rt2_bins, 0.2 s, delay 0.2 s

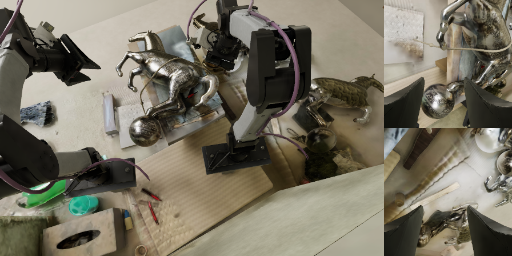R 326 -265 326, 31 0 -95, 86 -43 28, 57. L 287 197 417, 54 -38 -75, 22 -80 56, 51. Camera -165 -44 946, 37 -6 -93, -16 -99 0

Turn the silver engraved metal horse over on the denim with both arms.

0 122 135 137 120 125 143 86 128 123 121 119 129 131 106
